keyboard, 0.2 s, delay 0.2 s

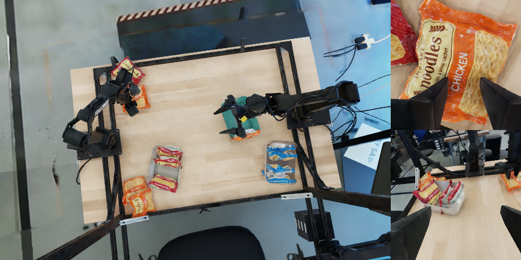R 99 1196 208, -88 37 -29, -24 18 95, 79. L -307 1408 351, 14 99 7, 51 -1 -86, 35. Camera 1448, 0 99 15, 100 0 0

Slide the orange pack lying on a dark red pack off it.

L> d5 f1 x1
